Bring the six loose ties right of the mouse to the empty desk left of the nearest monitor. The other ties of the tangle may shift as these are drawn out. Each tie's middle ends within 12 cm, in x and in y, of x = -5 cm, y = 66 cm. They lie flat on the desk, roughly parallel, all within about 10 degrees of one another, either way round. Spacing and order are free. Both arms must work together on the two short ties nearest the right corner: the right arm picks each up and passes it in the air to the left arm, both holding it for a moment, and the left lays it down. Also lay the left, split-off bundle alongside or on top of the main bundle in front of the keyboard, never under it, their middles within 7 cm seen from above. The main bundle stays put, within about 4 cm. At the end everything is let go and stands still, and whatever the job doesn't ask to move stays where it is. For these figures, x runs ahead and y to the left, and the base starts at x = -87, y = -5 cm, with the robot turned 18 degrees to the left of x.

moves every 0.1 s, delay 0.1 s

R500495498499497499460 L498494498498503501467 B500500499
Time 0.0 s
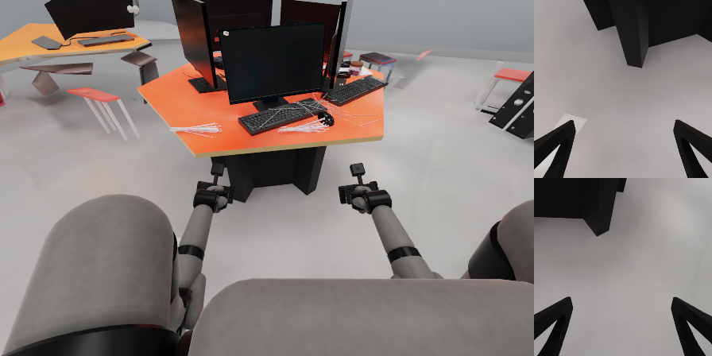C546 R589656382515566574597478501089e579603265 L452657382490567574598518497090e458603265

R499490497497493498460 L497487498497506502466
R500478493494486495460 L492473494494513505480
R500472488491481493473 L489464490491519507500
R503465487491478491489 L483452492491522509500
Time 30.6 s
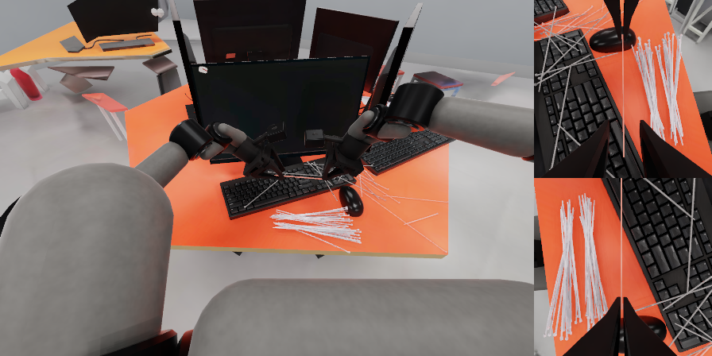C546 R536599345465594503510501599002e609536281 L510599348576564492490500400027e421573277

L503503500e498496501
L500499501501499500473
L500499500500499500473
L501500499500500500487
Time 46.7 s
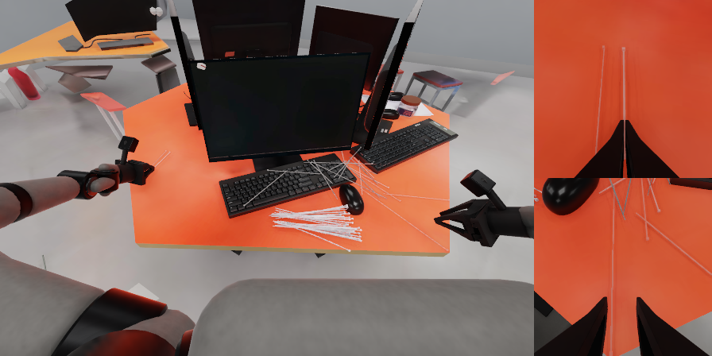C546 R607611319463576554581498558026e613507237 L399622381522557579596500473001e412550270

R504516482494500498500e507495509 L497508498e509551478
R504512490497501500500e515500505 L497508498e511539486
R502505500e518497508 L499506499e513530490
R501500504e519493512 L501502500e513525492
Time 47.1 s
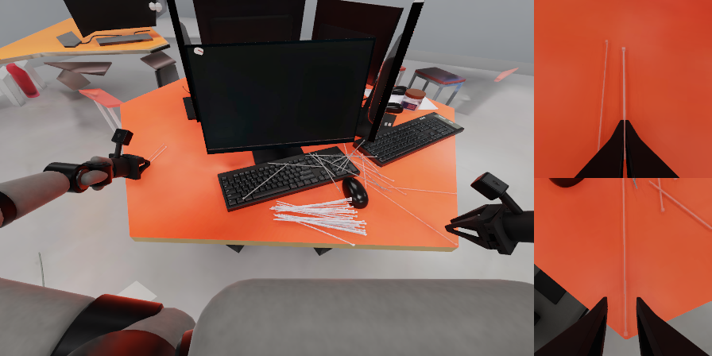C546 R607607312465579550583501556026e608499235 L399616383524556579596500472001e409550268

R500501502e519492512 L501502500e513524492
Re519491513 L501502499e513523492
Re518491513 L501502499e513524492
Re518491513 Le513523492
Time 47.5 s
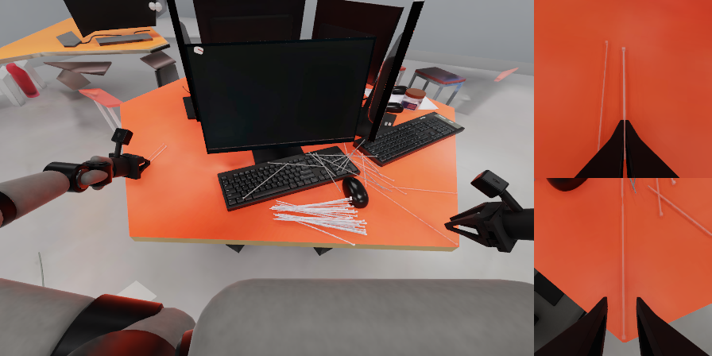C546 R607606312465579551583501556026e608499235 L399616383523556579596500472001e409550268

Re518491512 Le513523492
Re518491512 L501502500e513523493
Re518491512 L501502500e513523493
Re518491513 L500502500e513523492
Re518491513 Le513523493
Re518491512 Le513523493
Re519491512 Le513523492
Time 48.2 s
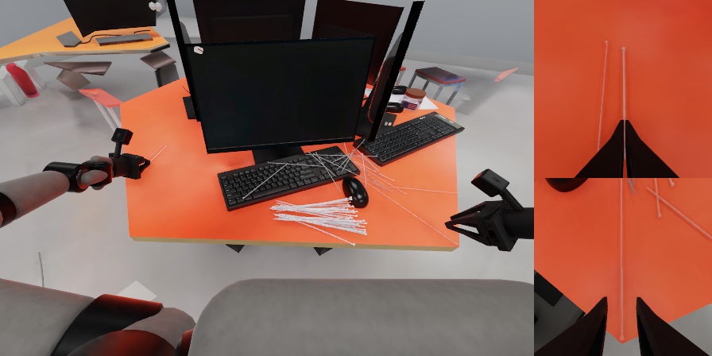C546 R607606313465579551583500556026e608499235 L399616383523556579596500472001e409550267

Re519491512 Le513523492
R501505499 L501501500500500500514
R501509498 L500501500500500500513
R502516497 L501502500500500500510
R503521497 Le500489506
R503523496499500499500 L500501500e500486507
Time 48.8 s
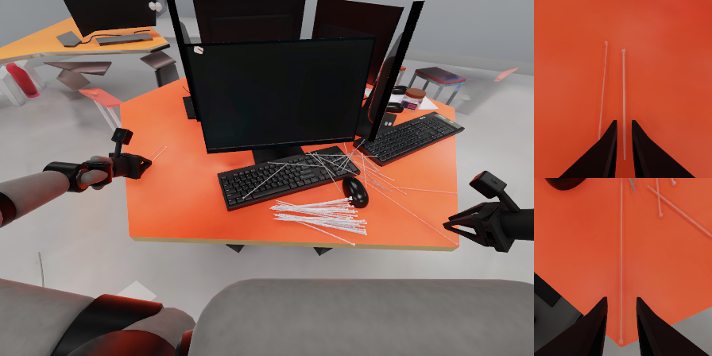C546 R607609313465578551582500557026e609501236 L399616383524555580596500471013e409549268

R501521497 L500499501
R501515498 L502493502
R502513498 L502491501
R502510499 L501482500e498483499
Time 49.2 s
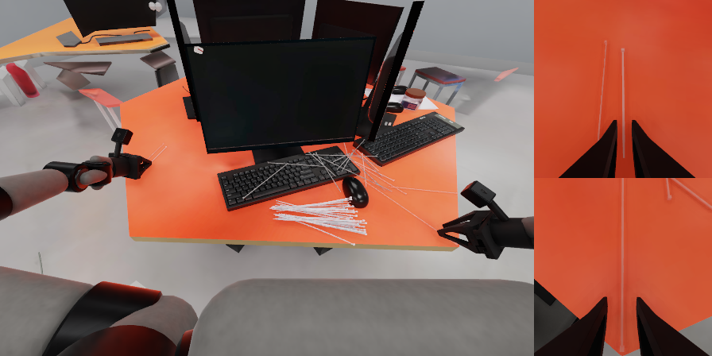C546 R607615312465579550582500557026e611505238 L400614382524556579596499471013e408544268

R502508499 L499477499e497481496
R501505499501500499474 L507467495502502501514
R503504499501500499474 L512460490503504501514
R502504498500500499488 L518470482502507499508
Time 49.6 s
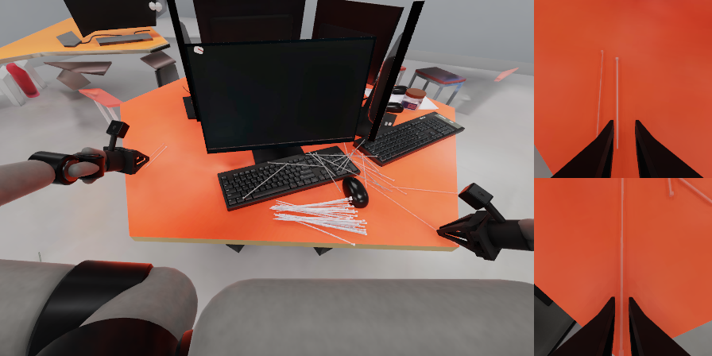C546 R607616312465578551582500557001e612506239 L401605378525559577595502468026e407544262

R502504498 L514478487503506498500
R501504498 L519480479502509498500
R502503498 L528485468499514501500
R502503498 L537494461498518500500
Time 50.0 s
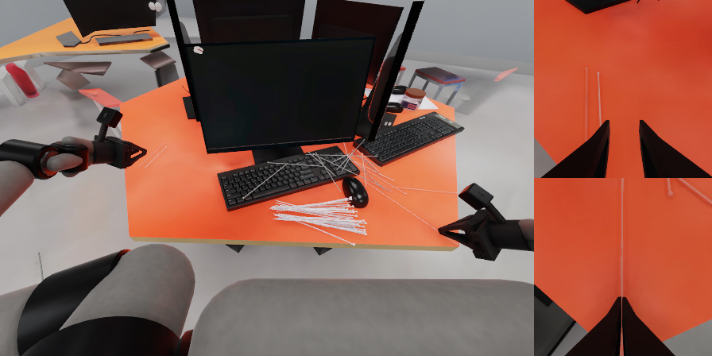C546 R607616312465578551582499557001e612505239 L409592371535556575589505455027e406559248

R505501493 L538504459496518500500
R508499489 L537500461496517501500
R512494483 L539494464497518502500
R515489480499499499500 L538493464498519502500e510519482
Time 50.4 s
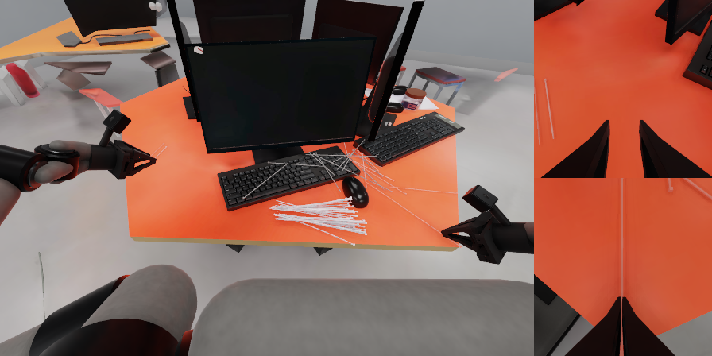C546 R608615309465578551582500557001e610503237 L425589355552560561574504433027e409566238

R506474485499495499500 L538495465498518501500e510519485
R496458495500491499500 L539491469498518501500
R478454509501486499500 L542489482499518502500
R469460516501483498500 L547494491499519502500
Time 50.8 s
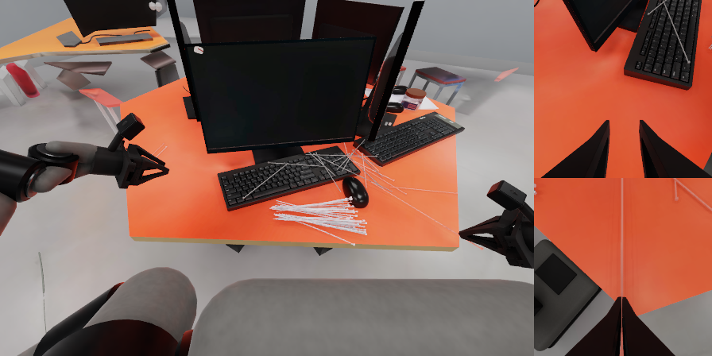C546 R606601306459579545575500566001e605496233 L440586343564563545555504416027e410569235

R455471521501481500500 L552497498498520502500
R449479524500481500500 L554494503499520503500
R446484526500481500500 L555493506499520503500e488471536
R443485526501480501500 L554493506500520503500
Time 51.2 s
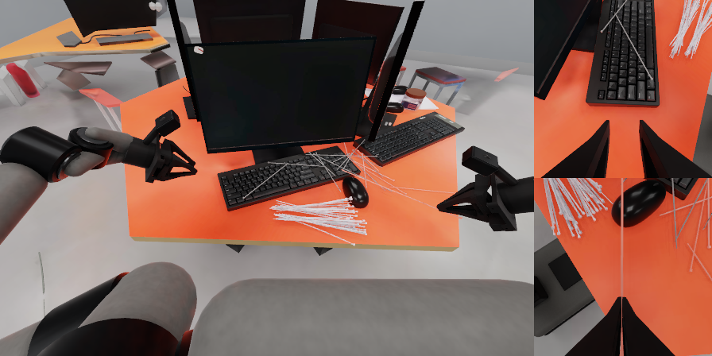C546 R587591317449579534555500584001e605495232 L461586342572566523530501405027e407559244

R443489525500480501500 L553490507501520503500
R442492526500480500500e524534525 L553489507501520503500
R440498526500480501500e525544535 L551493507499519504500
R438499528501480502500 L549494508500517505500
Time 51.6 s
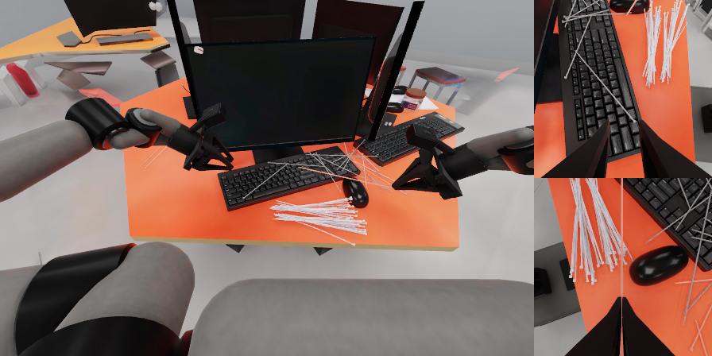C546 R564587327442579517530501595001e613506242 L483583343575566502502500400027e408537262

R440499531502484501500 L549496508500513505500
R439501529501487501500 L550499506499509503500
R446503524500493502500 L540505503498504501500
R453502520500497502500 L530506502
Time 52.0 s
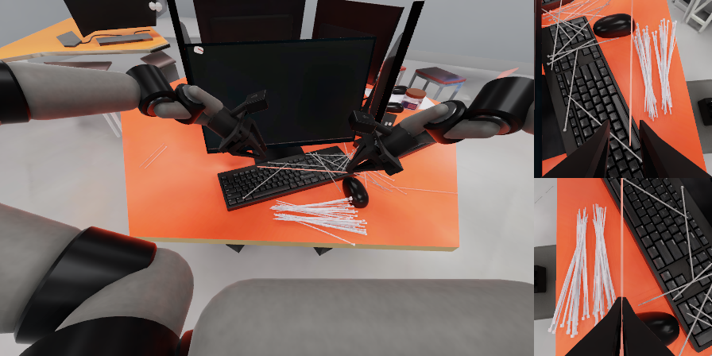C546 R542586339439579508512500599001e617524259 L502580345571570492488500401027e418517277

R473501513 L516503502
R487500508 L506501502
R498500505 L502501502
R502502504e498497501 L501501502
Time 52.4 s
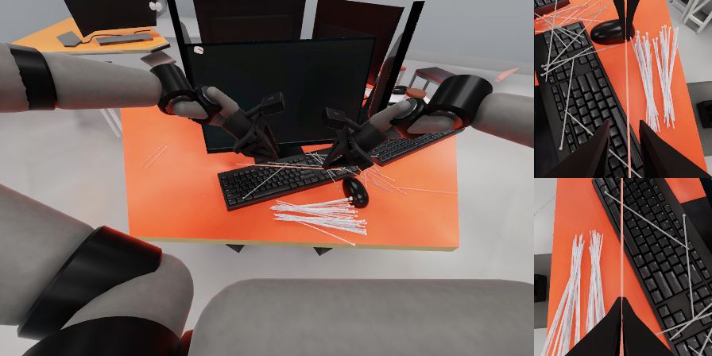C546 R535587342438579506511501599001e616532268 L506580346571570492488500401027e421514281

R501502503e498496501
R501501504
R500500504
R500502502
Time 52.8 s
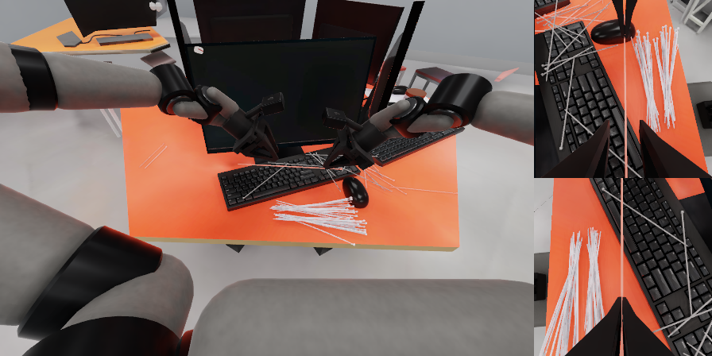C546 R535587342439579507512501599001e615531268 L506580346571570492488500401027e422514281

R500502502
R500502501
R500502501
R500502501
R500502501
hold
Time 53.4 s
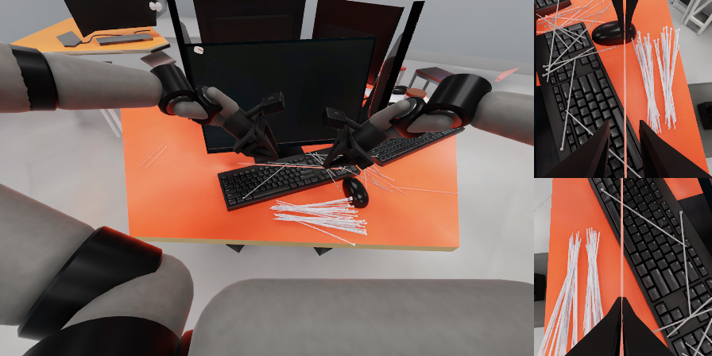C546 R535587342439579507512500599001e615531268 L506580346572569492489500401027e422514281

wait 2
L503504500
L506507499
L511514498
L516519497
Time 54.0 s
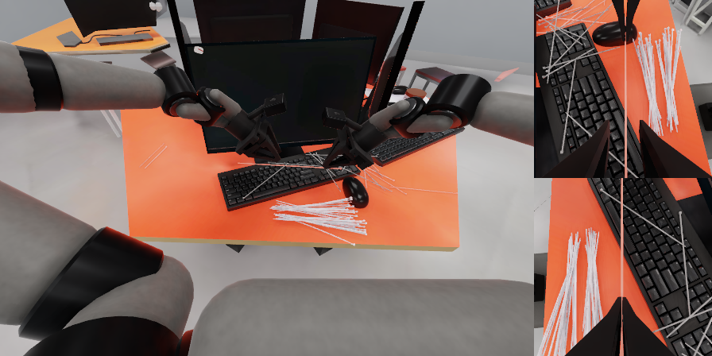C546 R535587342439579507512500599001e615531268 L509582346572569493489501401027e423515283

L516520496499500501500
L513518497
L507511499
L502506499
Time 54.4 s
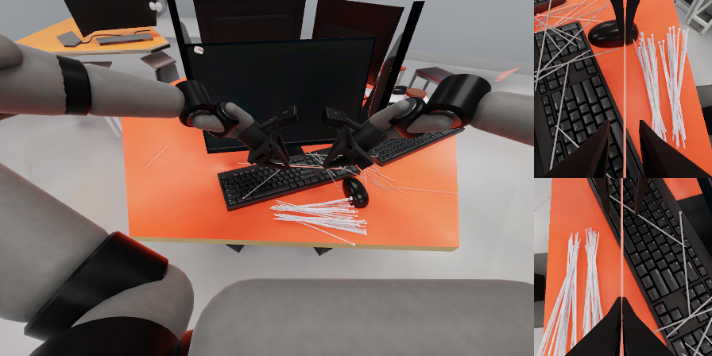C546 R535587342439579507512500599001e615531268 L514588345571570492489500401027e426515286

L500502500500500500474
L500501500500500500474
L500501500500500500488
hold
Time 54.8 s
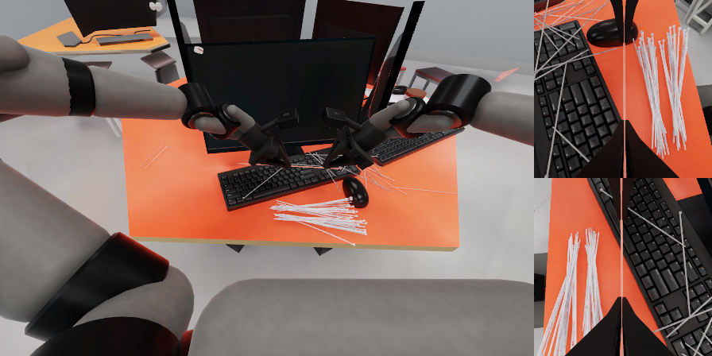C546 R535587342439579507512500599001e615531268 L514588345571570492489500401001e426516287

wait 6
R500501500500500500527
R500501500500500500527
R501501500500500500519
hold
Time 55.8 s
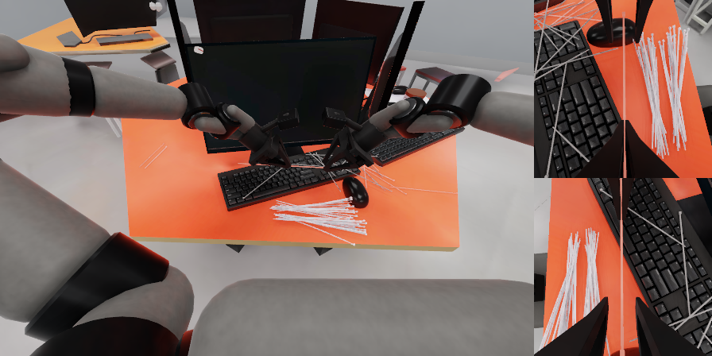C546 R535587342439579507512500599026e615531268 L514588345571570492489500401001e426516287

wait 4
R501501500
R513499499 L495500501
R525496498 L489500501
R544497498499501497500 L468500500
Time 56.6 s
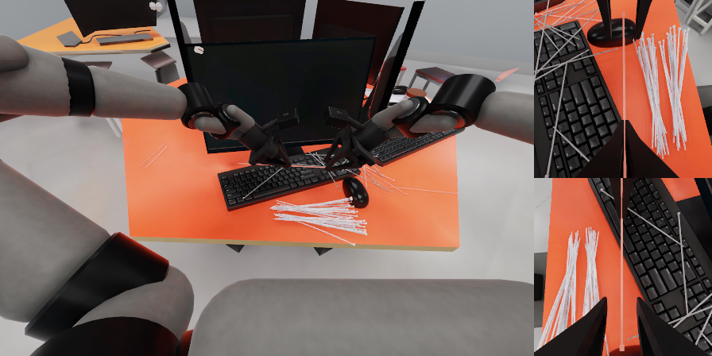C546 R539585342439579508511498599026e616528265 L513588345572569492489500401001e424517284

R554499499499501496500 L451501499
R562506501498502494500 L440501497500495499500
R562511502498502492500 L437503492500492499500
R562513502498501491500 L434505491500486499500
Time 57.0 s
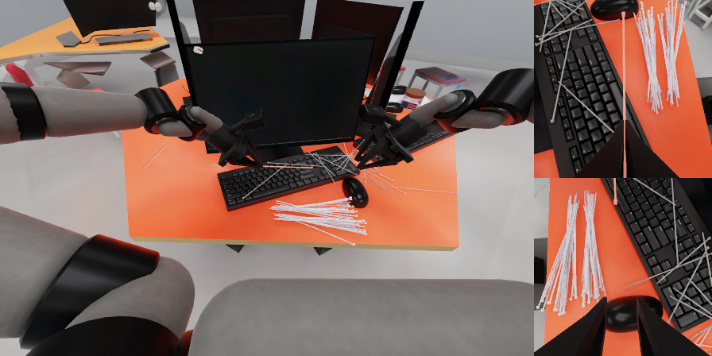C546 R561586342445583508513499599026e617521257 L489590345571570496496499400001e413528272

R560512502499501491500 L435503492501481499500
R561512502499501491500 L437501493502478498500
R560512502498501492500 L432502493502476497500e508600437
R560512502498501492500 L426508491501473496500e517575444
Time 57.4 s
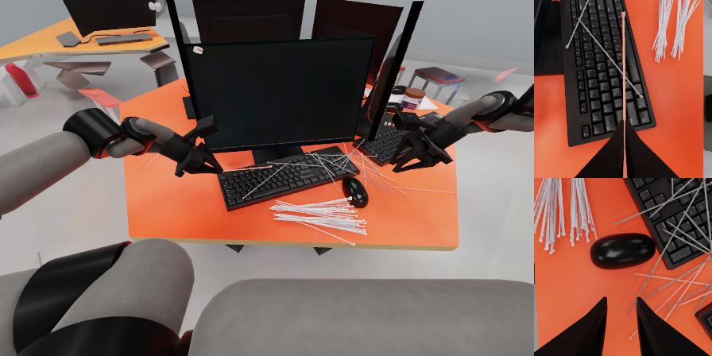C546 R585590343454589507513499599026e618518253 L463589344568571518522503403001e406554250

R559512502499501491500 L430519486498475496500
R559512502499501491500 L433518487498477498500
R559512502498501492500 L432514489498477499500
R559513501498501492500 L439514500498477499500
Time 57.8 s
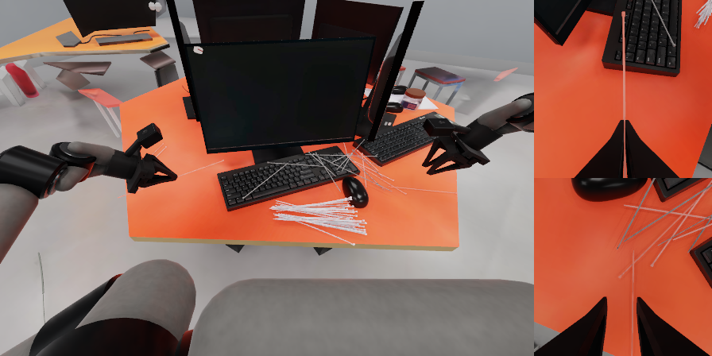C546 R611593344466594507515498599026e618520254 L434593341560570540554502416001e411571236

R556514502498501493500 L447515510499478499500
R545521501498500495500 L462516533500478500500e498505520
R536528501498500496500 L472514551500477501500e493498538
R516531500 L480507563501478501500
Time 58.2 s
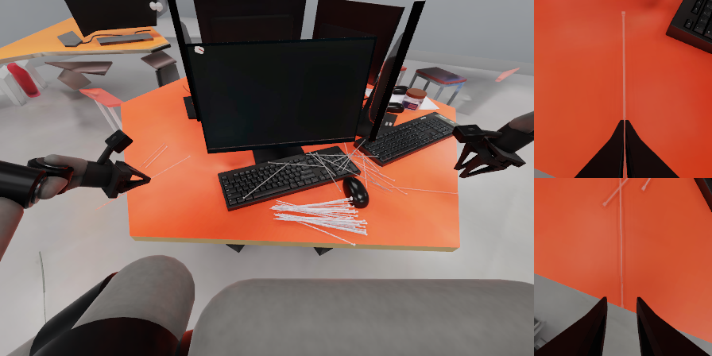C546 R631600345474597506516498599026e619526257 L418604352545571554579497438001e412573240

R505529499 L480500568503479502500
R499516500 L481502569503480502500
R500505502 L481503568503481501500
R501500502 L485504557503487500500
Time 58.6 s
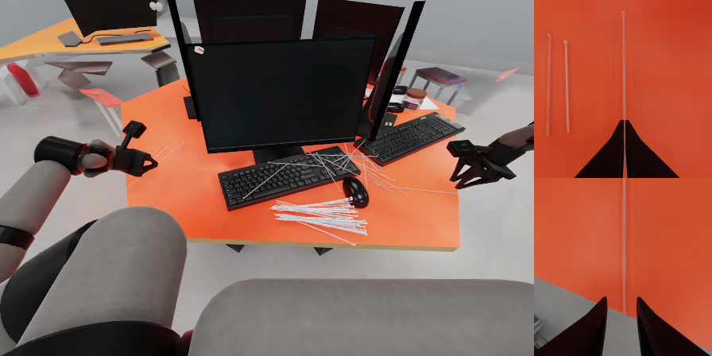C546 R631608343473596503515501599026e619531259 L410610377526572565593499464001e412569260

R502500502 L490505547503492501500
R501500502 L495507528503497501500
R502500502 L501511513
R502500501 L503511504
